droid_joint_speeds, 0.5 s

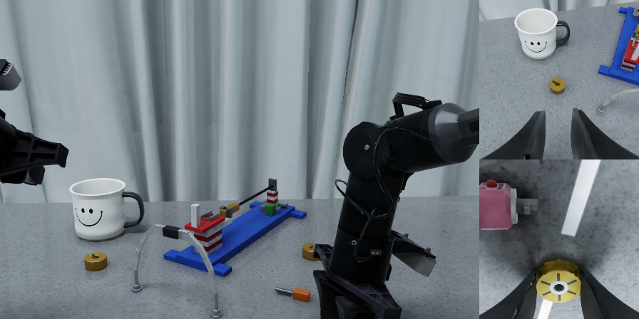R joints 32 91 -64 11 64 103, 230 -103 14, -4 16 -99, -97 -26 0, 31. L joints 1 51 -54 -16 43 19, 281 260 200, 81 -15 -57, -19 -98 0, 20. Camera -287 31 369, 96 -3 -27, -3 -100 0

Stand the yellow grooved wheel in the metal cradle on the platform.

[0.00, -0.28, -0.05, -0.24, -0.06, 0.12, 0.80, 0.00, 0.00, 0.00, 0.00, 0.00, 0.00, 0.80]
